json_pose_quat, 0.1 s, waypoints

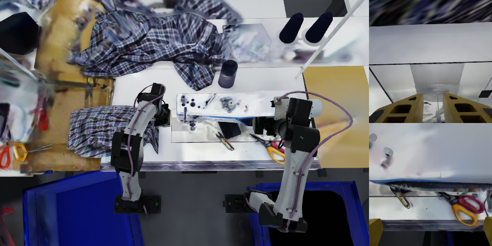R 276 -288 315, 48 2 -88, 1 -100 -1, 94. L 376 113 65, -2 -30 -95, 100 -1 -1, 17. Camera -3 15 1140, 32 2 -95, -1 -100 -2
{"right": {"position": [0.276, -0.288, 0.315], "rotation": [0.007, -0.969, -0.005, -0.247], "gripper": 0.094}, "left": {"position": [0.376, 0.113, 0.065], "rotation": [0.101, 0.702, 0.696, -0.112], "gripper": 0.017}}

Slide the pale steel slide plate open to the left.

{"left": {"position": [0.381, 0.083, 0.020], "rotation": [0.098, 0.697, 0.702, -0.110], "gripper": 0.014}}
